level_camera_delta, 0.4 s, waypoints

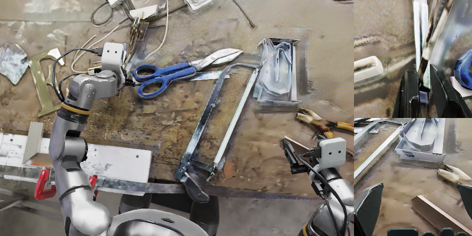R 304 690 74, -15 61 78, 99 5 15, 82. L -161 790 281, 6 87 50, 99 -1 -10, 14. Camera 802, 0 98 18, 100 0 0

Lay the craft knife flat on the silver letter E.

R500500500 L498496492499500501486
